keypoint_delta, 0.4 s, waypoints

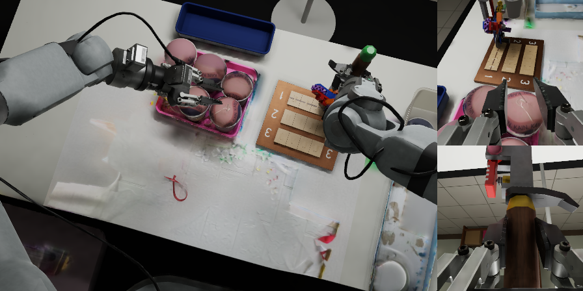R 288 1055 405, 23 74 64, -94 -1 35, 28. L 0 1114 366, 83 55 -7, -8 0 -100, 26. Camera 1317, 0 97 22, 100 0 0

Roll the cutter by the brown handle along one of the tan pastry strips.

R510503494473502507526502487 L500500500500500496501500505
